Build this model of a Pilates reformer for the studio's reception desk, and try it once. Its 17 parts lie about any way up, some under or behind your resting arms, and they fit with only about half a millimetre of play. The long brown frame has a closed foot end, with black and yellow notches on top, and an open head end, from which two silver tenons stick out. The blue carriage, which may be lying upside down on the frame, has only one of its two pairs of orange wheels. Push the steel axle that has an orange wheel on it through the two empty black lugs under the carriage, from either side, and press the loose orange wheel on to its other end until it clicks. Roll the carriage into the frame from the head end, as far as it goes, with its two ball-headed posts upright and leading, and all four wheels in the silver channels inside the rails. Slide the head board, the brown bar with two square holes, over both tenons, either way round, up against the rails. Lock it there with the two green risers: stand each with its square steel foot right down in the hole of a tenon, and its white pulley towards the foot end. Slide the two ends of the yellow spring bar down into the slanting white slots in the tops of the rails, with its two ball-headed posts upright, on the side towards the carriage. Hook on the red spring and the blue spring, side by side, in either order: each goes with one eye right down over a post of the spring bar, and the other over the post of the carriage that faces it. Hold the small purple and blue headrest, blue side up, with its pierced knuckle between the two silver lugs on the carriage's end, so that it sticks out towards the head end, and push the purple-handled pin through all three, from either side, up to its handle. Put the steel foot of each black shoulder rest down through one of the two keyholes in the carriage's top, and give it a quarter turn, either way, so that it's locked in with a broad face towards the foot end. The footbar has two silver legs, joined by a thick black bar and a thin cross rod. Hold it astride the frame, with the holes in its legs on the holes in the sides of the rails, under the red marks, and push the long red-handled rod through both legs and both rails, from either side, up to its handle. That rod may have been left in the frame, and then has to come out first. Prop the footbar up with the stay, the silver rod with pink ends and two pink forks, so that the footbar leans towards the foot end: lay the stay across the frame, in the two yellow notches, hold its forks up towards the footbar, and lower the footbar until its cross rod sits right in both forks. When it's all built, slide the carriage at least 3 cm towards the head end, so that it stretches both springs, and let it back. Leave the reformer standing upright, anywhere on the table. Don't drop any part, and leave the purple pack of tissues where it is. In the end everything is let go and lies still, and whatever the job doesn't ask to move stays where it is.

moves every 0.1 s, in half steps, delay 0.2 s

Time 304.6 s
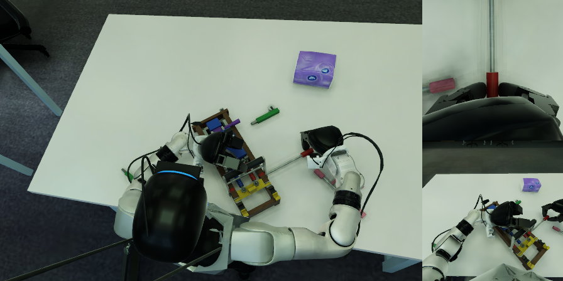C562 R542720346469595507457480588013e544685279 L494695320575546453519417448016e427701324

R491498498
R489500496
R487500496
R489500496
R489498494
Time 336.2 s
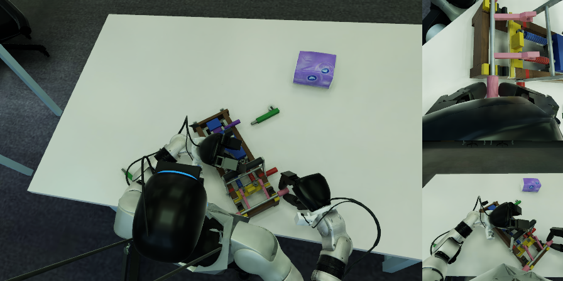C562 R520713314437575521464448577013e530696246 L493695319577545455518417448016e425702323

R500504500
R500500500500500500491
hold
hold
hold
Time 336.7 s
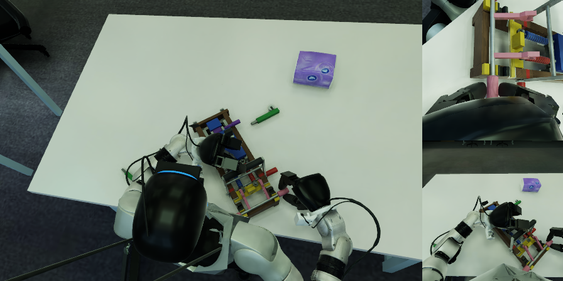C562 R520713314437575521463448577013e530697246 L493695319577545455518417448016e425702323

L502500500502500502490
L502500498505500503490
L503500493509500504490
L504498491511500504490
L506498491513498506490
L506498489516498507490
L508498486518500509490
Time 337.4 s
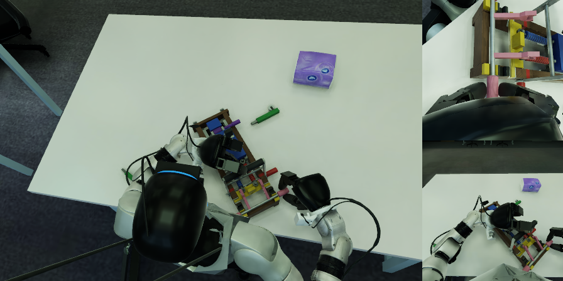C562 R520713314437575521463448577013e530697246 L494695318576549457520420444016e425702323

L507498484520500508490
L509500484520500510490
L509500484520498510490
L509502484520498510490
L509502484520498510490
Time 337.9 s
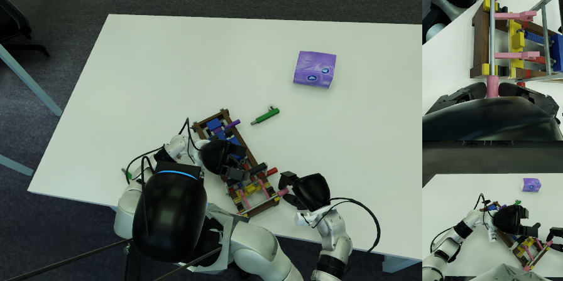C562 R520713314437575521463448577013e530697246 L495695314572561466526431432016e425701324

L509502482520500510490
L509504482520500510490
L507504484520500508490
L507506484520500508490
L509506484520498510490
